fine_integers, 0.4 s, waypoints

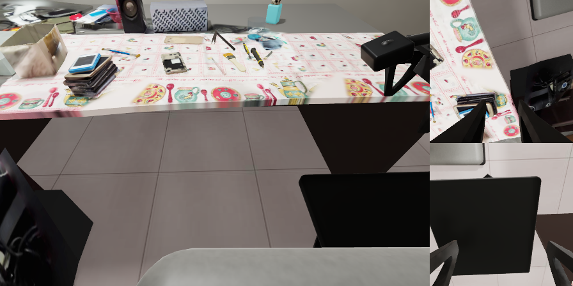R 337 -251 138, 2 -2 -100, 100 -1 2, 89. L 481 191 298, 0 0 -100, -97 25 0, 32. Base. Camera 65 58 339, 69 -1 -72, -1 -100 0
33735,-25054,13810,22070,21926,51,8924,48110,19105,29816,-19159,24855,-15,3151,0,0,0

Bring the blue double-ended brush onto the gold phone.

33734,-25054,13809,22072,21928,47,8924,48111,19104,29813,-19175,24843,-8,3111,1984,1,0
